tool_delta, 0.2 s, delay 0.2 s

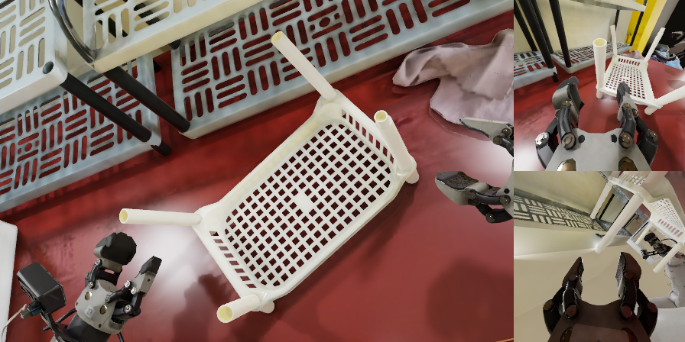R -26 588 263, -79 0 62, -52 54 -66, 61. L -466 627 206, 56 -1 83, 82 -11 -56, 61. Camera 748, -38 84 40, 91 41 0

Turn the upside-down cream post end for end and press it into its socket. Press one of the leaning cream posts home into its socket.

R502508514500500533499 L500500500500500500499
